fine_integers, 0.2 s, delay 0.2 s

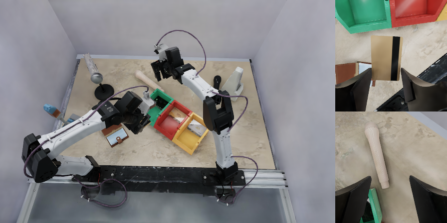R 518 2 150, 64 50 -59, 61 -79 -1, 75. L 202 103 145, 35 -34 -87, -70 -72 0, 53. Camera -164 -41 950, 48 1 -88, 2 -100 1
51796,249,15006,-24220,-8261,-12308,7545,20207,10271,14524,26604,-10805,6901,5346

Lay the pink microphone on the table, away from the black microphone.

49804,-12601,22781,-26942,-3079,-13665,8592,22398,2860,14050,27263,-9878,6886,3507
